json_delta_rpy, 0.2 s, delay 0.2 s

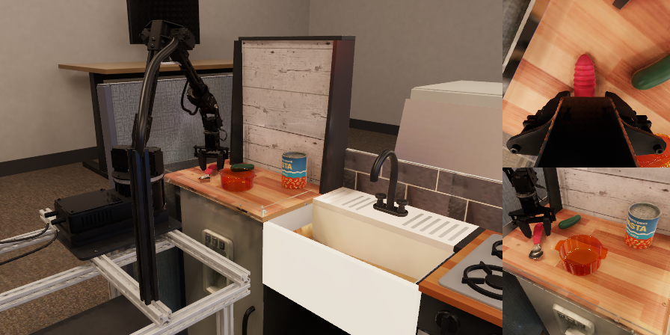R 292 173 21, 1 0 -100, 60 -80 0, 41. Camera -329 -728 346, 62 73 -29, 76 -65 0

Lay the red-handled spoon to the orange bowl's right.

{"arm": {"position": {"x": 0.4, "y": 0.9, "z": 0.6}, "rotation": {"roll": 0.1, "pitch": 0.0, "yaw": -0.2}, "grip": 0.18}}
